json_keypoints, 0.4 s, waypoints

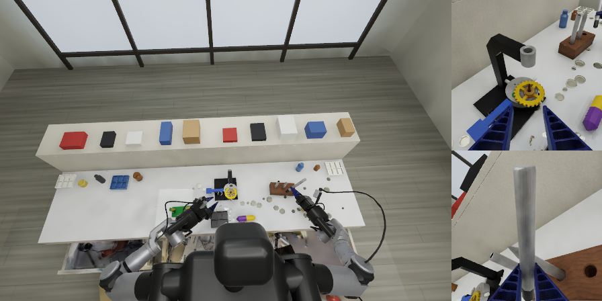R 425 -383 136, 91 38 -18, 13 -66 -74, 14. L 361 66 189, 61 -70 -37, -76 -65 -1, 34. Camera 31 19 1317, 49 -2 -87, -5 -100 0
{"right": {"points": [316.1, -428.4, 157.2, 422.6, -371.2, 148.2, 427.2, -393.9, 123.0]}, "left": {"points": [288.5, 150.3, 233.9, 340.7, 48.4, 188.8, 382.0, 83.9, 189.2]}}

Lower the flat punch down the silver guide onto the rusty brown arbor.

{"right": {"points": [321.6, -416.8, 185.0, 420.5, -349.2, 172.9, 420.6, -355.6, 153.9]}, "left": {"points": [288.8, 149.3, 234.1, 340.8, 47.2, 189.4, 382.1, 82.7, 189.6]}}
